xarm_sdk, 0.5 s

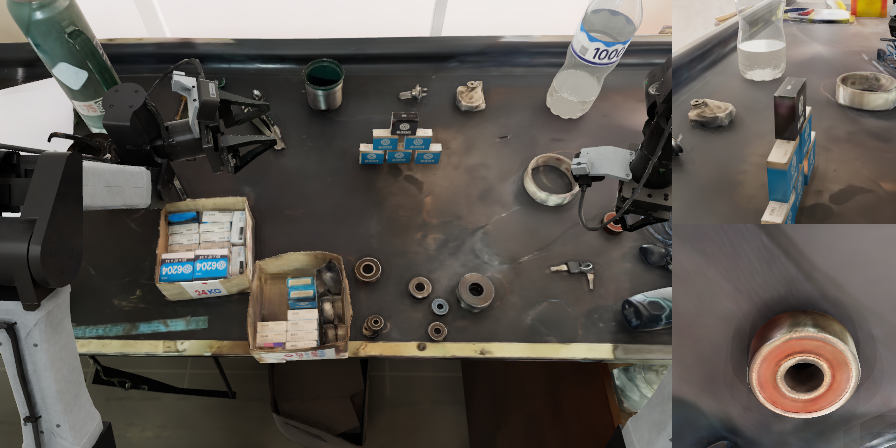R 388 -427 61, -7 -14 -99, 93 -36 -2, 58. L 482 134 152, 25 -97 0, -97 -25 1, 66. Camera -3 0 708, 49 3 -87, 2 -100 -3
right.set_servo_cartesian([388.0, -427.0, 60.5, -179.0, 9.0, 69.1])
right.set_gripper_position(505)
left.set_servo_cartesian([481.6, 133.8, 152.0, 102.5, -89.5, 1.8])
left.set_gripper_position(572)

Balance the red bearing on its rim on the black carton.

right.set_servo_cartesian([392.4, -428.3, 66.9, -179.9, 10.3, 69.5])
right.set_gripper_position(511)
left.set_servo_cartesian([471.1, 135.1, 150.5, 254.3, -89.3, -154.5])
left.set_gripper_position(574)
